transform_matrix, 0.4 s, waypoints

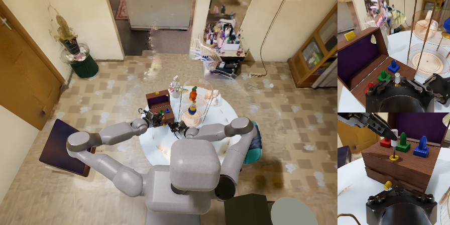R 511 77 29, 51 62 -60, 77 -64 0, 0. L 533 113 143, 63 -44 -64, -58 -82 0, 12. Camera -93 43 1331, 48 2 -88, 5 -100 0
right matrix: 0.383 0.768 0.513 0.511 0.456 -0.640 0.619 0.077 0.804 -0.003 -0.595 0.029; gripper: 0.000
left matrix: 0.519 -0.577 0.631 0.533 -0.371 -0.816 -0.442 0.113 0.770 -0.005 -0.638 0.143; gripper: 0.012

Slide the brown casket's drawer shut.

right matrix: 0.383 0.767 0.515 0.511 0.454 -0.642 0.618 0.077 0.804 -0.002 -0.594 0.029
left matrix: 0.518 -0.577 0.631 0.533 -0.370 -0.816 -0.443 0.113 0.771 -0.004 -0.636 0.136; gripper: 0.000
